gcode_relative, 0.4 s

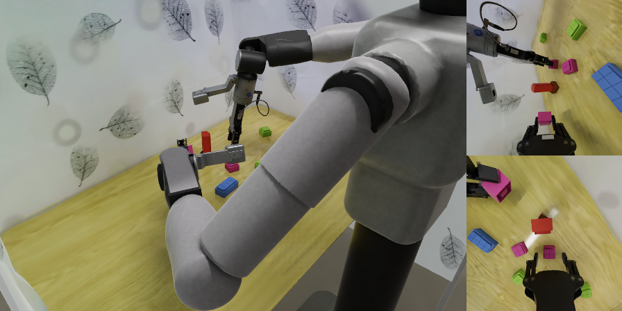R 523 -69 46, 11 14 -98, 78 -63 0, 58. L 537 102 77, 72 -58 -39, -37 17 -91, 31. Camera -182 620 632, 60 -59 -54, -70 -71 0

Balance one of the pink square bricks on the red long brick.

T1 G91 G1 X0.0 Y0.0 Z0.0 A0.0 B0.0 C0.0 S57.7
T2 G91 G1 X14.0 Y1.9 Z4.7 A-8.6 B9.5 C9.0 S25.8
